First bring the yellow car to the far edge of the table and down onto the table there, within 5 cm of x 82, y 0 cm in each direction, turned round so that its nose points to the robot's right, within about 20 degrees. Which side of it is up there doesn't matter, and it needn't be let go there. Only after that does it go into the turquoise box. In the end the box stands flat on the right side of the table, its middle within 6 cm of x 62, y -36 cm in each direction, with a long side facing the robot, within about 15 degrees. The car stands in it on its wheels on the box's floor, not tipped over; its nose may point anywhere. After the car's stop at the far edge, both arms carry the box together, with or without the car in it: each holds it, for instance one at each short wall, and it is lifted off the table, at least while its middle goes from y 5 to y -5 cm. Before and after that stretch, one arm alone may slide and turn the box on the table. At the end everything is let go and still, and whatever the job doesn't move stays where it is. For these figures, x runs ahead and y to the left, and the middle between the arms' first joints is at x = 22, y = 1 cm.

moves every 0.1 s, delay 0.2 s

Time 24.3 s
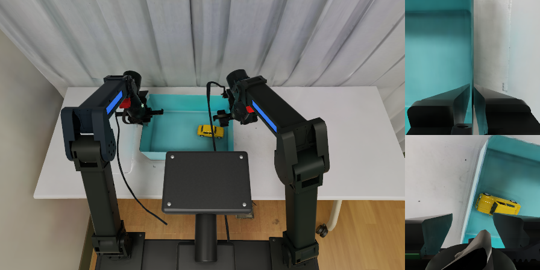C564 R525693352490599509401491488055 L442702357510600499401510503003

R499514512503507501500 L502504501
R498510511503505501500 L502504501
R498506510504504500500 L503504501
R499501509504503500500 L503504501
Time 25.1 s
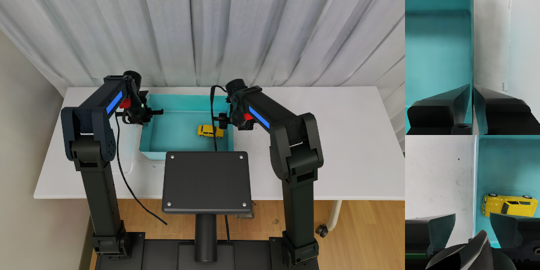C564 R524703353491599509401490502049 L442702357510600499401510503003

R499498508504500500460 L503504501
R500496508503500500460 L503504501
R500495507503500500465 L503504501
R500495507503500500484 L503504501
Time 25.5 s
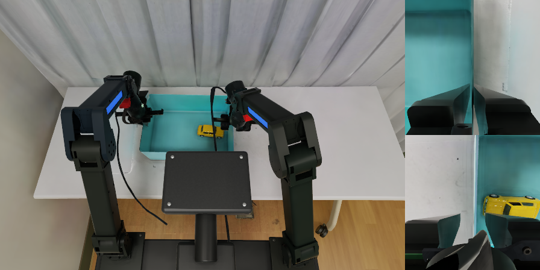C564 R524705354490599510401490503015 L442702357510600499401510503003

R502495506503500499500 L502504501
R502495506503499499500 L502504501
R502495506503500499500 L502504501
R502497506503500499498 L502504501
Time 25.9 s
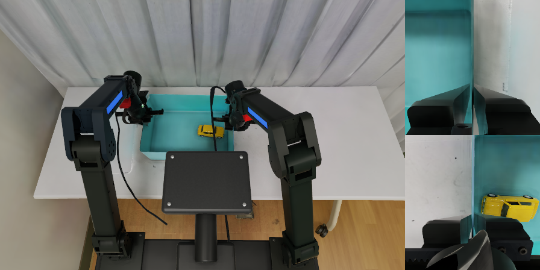C564 R524705354489599510401489503002 L443702358510600499401510503003

R502500506503499499498 L502504501
R502499506503499499498 L502503501
R502499507503499499498 L502503501
R502499507503500499498 L502503501
R502499507503500499498 L502503501
R502499506503499499498 L502503501
R502499507503499499498 L502503501
R502499507503499499498 L502503501
R502499506503500499498 L502503501
R503489506503500499498 L503494501
R503480506503499499498 L503485501
R508469505 L507474500
R510458505503499499498 L510463500
R522464506505499499498 L522467499
R532474503505499500498 L532477497
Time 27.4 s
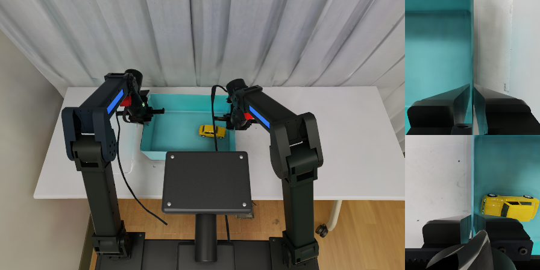C564 R526699353491599508401490504002 L445697357510599497401510503003

R531484502504499500498 L530487496
R531487502504499500498 L530490496
R532488502505499500498 L532491496
R534488503505499500498 L533491496502498500498
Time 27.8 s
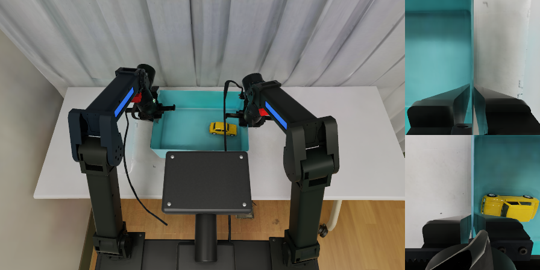C564 R537695351491599508401490504002 L456693355510599497401510503003

R535488504505499500498 L534492497502498500498
R535488504505499500498 L534492498503498500498
R533489504505499500498 L533491498503498500498
R533492504505500500498 L533496499
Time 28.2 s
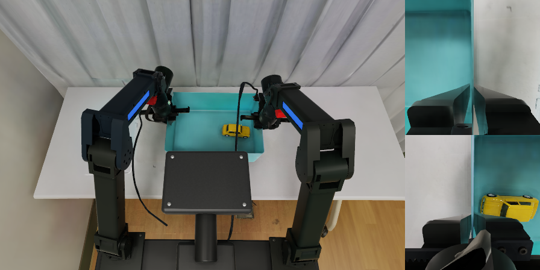C564 R551695349491599508401490503002 L470693353510599497401510502003

R531495504505500500498 L531499500
R525496504505500500498 L525500501
R515501506505500500498 L515505502
R506505508505500500498 L506508504
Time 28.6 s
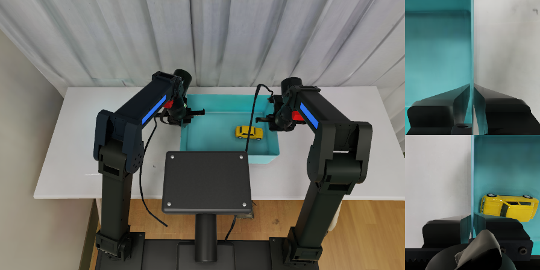C564 R563697348490599508401490503002 L482695351510599497401510502003

R503506509505500500498 L504510504
R502501509504499500498 L502505504
R502499510504499500498 L502503504
R501499510505500500498 L501503505
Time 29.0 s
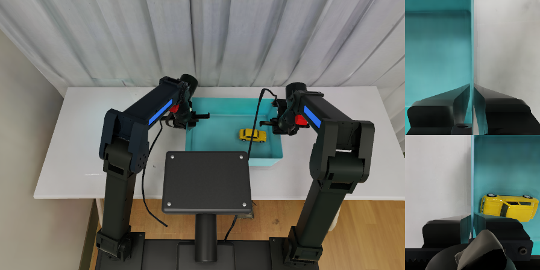C564 R564701347491599509401490503002 L483700350510599497401510502003

R501500509505500500498 L501504505
R500500509504500501498 L501503504
R500500510504499501498 L501503504
R500500508504499500498 L501504503
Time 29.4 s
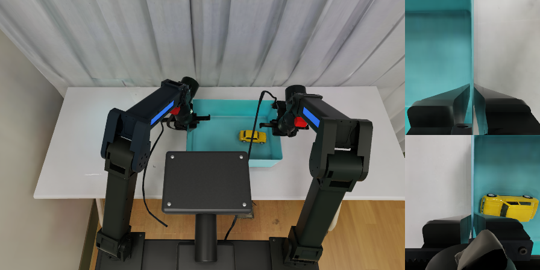C564 R565704347491599509401490503002 L484702351510599498401510502003

R501500506503500500498 L501504502
R501498507 L501503502
R500498507 L501503502
R501498506 L501503502
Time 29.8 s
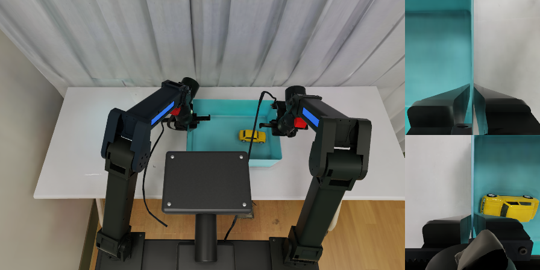C564 R565705348490599510401490503002 L484703351510600499401510502003

R500498506 L501503502
R500498507 L501503502
R500498507 L501503502
R501498507 L501503503
R501498506 L501503502
R500498506 L501503502500499500540
R500498507 L501503502500499500540
R500498507 L500500501500500500532
R501498506 L500496502501500500513
R500498506 L500496502
R500498506 L500496502
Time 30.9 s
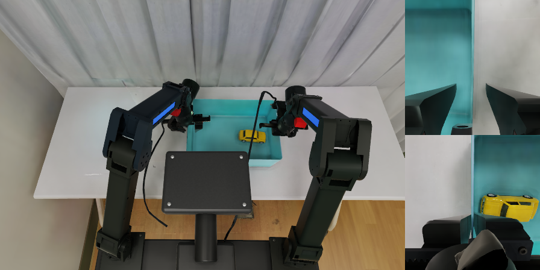C564 R565705348490599510401490503002 L484705351510600498400510501044

R501498506 L500496502
R500498507 L500496502
R500498507 L500481502
R501498506 L500467501
R501498506 L500469500
R506497506 L497469497
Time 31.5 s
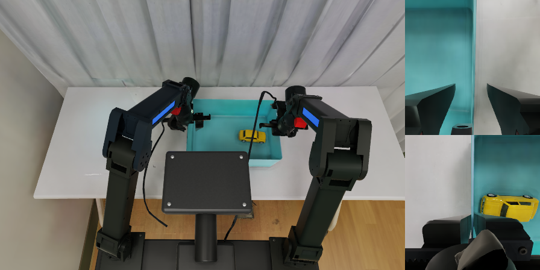C564 R565705348490599510401490503002 L484699352510599499401510501045

R513495506 L494467494
R517494505 L494462495
R526494504 L484468490500500500513
R530494504 L475476483499501500513
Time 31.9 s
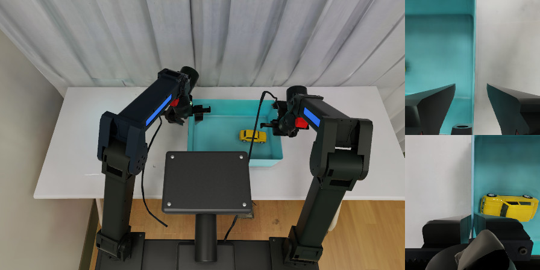C564 R567705348490599511401489503002 L484687352510599500401510500045

R531494504 L471481481499501501508
R535494503 L471486481500501500515
R538493503503498500498 L471490480500501500514
R540493503503498500498 L469491481500501500507
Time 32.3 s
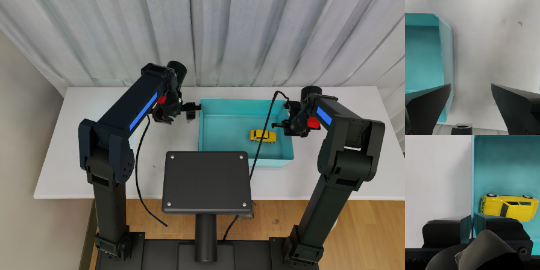C564 R578705348490599511401489504002 L474679345510600499400510500064

R540493503503498500498 L470492482501501500514
R539493504503498500498 L470492482501501500513
R539493503503498500498 L470492482501501500508
R539494503503498500498 L481494489
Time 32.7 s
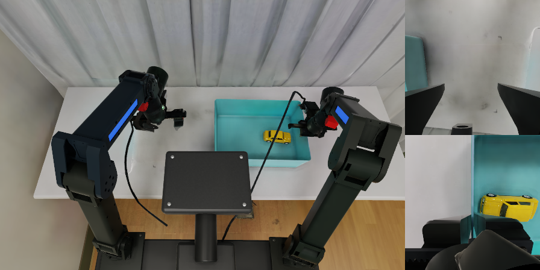C564 R593705347490599510401489503002 L462676337510600499400510500083

R540494503503498500498 L493497496
R539494503503498500498
R540494502
R539494501
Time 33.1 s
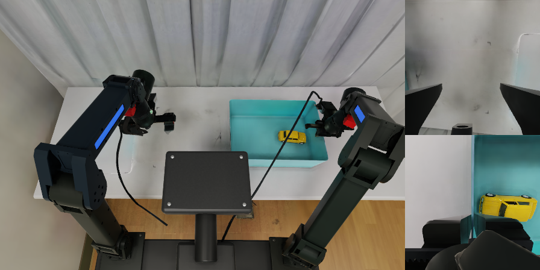C564 R608705347490599511401489503002 L458675335510600499400510500084

R536495501
R525495502
R520496503
R518497503
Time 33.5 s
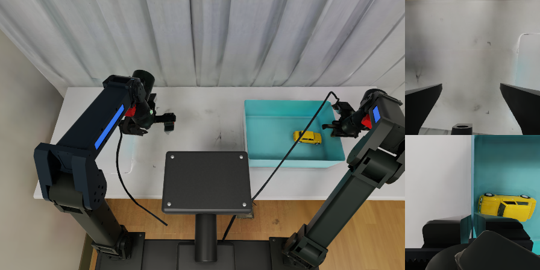C564 R621705346490599511401489503002 L458675334510600499400510500084

R518497502
R517498501
R514498502
R512499502
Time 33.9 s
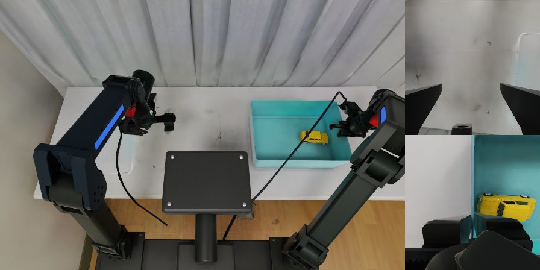C564 R626705347490599511401489502002 L458675334510600499400510501084

R511499501
R511499501
R512500501
R511500501
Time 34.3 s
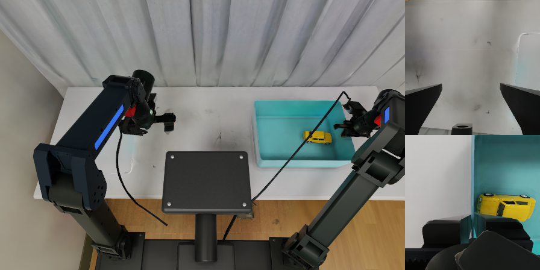C564 R629705347489599511401489501002 L458675334510600499400510501084

R508500501
R505500501
R504500501
R504500501
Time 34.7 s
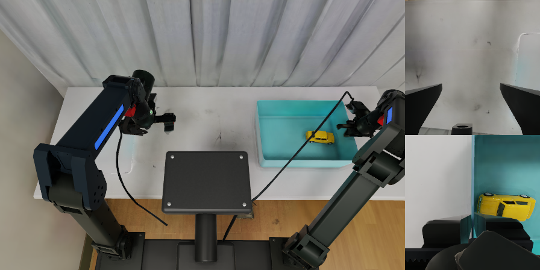C564 R631705347489599512401489501002 L458675334510600499400510501084

R504500501
R504500501
R503500501
R503500501
R503500501
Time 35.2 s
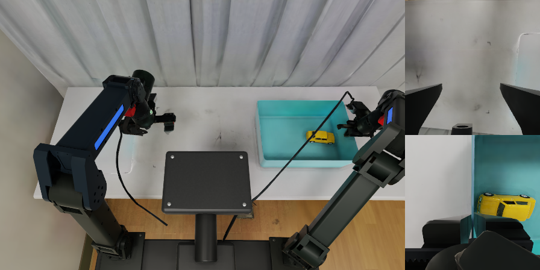C564 R631705347489599512401489501002 L458675334510600499400510501084

R503500501
R503500501
R503500501
R503500501
R503500501
R503500501
R503500501
R502500501
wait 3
R501500501501500500540
R501500501501500500540
R500498501500499499532
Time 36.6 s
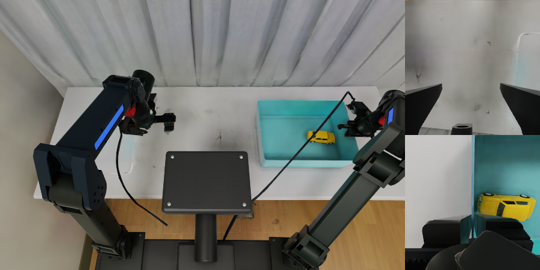C564 R632705347489599513401488502012 L458675334510600499400510501084

R499495503500499499512
R499495503
R498495502
R497496502
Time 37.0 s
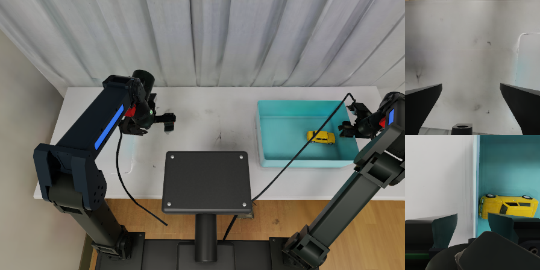C564 R632706347489599513401488502044 L458675334510600499400510501084

R497496502
R499478499
R501460496
R498445489500499499514
R493438483500499499514
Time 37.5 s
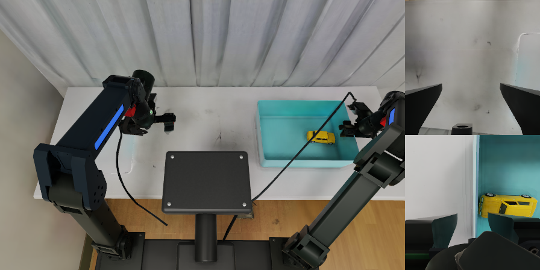C564 R633702346488599512401488502044 L458675334510600499400510501084

R483442476500499499534
R476447471499499500527
R483466481500499500515
R493484493
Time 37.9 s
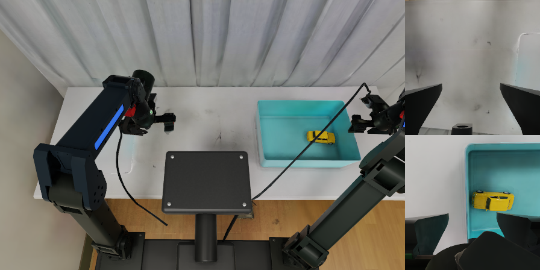C564 R629681338489599513401488502082 L458675334510600499400510501084

R497495499
R498495500
R498495501
R498495501
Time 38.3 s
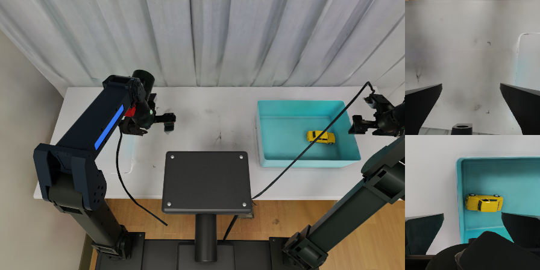C564 R627678336488598513401488502083 L458675334510600499400510501084

R498494501
R498494501
R498494501
R498494501
R498494501
R498495501
R499496500
R500497500
R500498500
R500498500
R500498499
R500498499
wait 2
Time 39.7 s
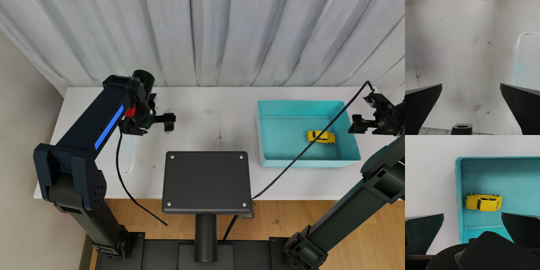C564 R627677336488598513401488501083 L458675334510600499400510501084

hold
hold
hold
hold
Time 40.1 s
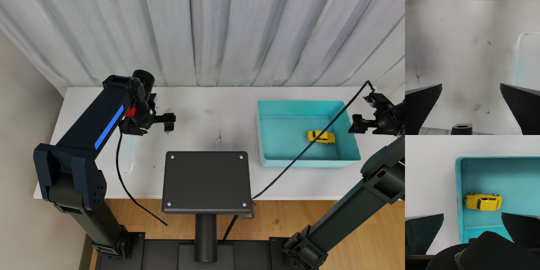C564 R627677336488598513401488501083 L458675334510600499400510501084

hold
hold
hold
hold
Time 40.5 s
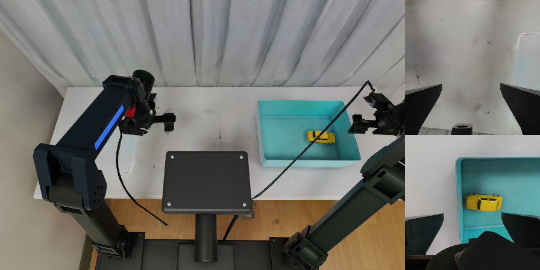C564 R627677336489598513401488501083 L458675334510600499400510501084

hold
hold
hold
hold
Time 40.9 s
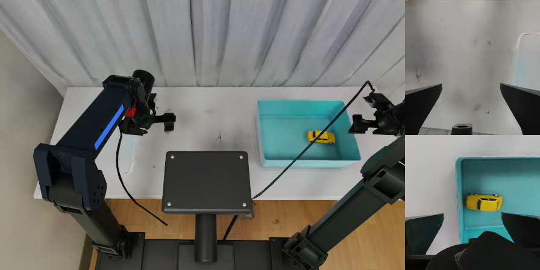C564 R627677336489598513401488501083 L458675334510600499400510501084

done
